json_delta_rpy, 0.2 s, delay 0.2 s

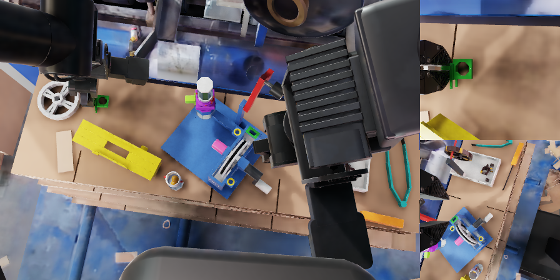R 277 -70 270, 12 -7 -99, -30 95 -10, 31. L 412 360 -49, -4 23 -97, -99 -16 0, 5. Camera 148 24 773, 25 4 -97, 16 -99 0

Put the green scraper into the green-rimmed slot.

{"right": {"position": {"x": 8.0, "y": 41.8, "z": -17.8}, "rotation": {"roll": 7.7, "pitch": 0.2, "yaw": -1.7}, "grip": 0.31}, "left": {"position": {"x": -1.7, "y": -4.3, "z": 26.5}, "rotation": {"roll": -1.0, "pitch": -0.2, "yaw": -0.1}, "grip": 0.00}}
